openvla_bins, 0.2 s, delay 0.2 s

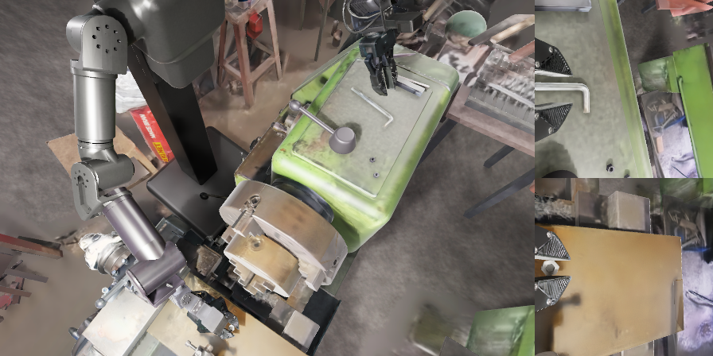R -105 447 961, 48 65 59, -57 74 -36, 18. L 345 -259 940, 39 74 55, -74 60 -29, 31. Camera 833, 0 -44 -90

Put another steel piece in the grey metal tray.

120 97 113 129 126 133 0 128 128 128 128 128 128 80
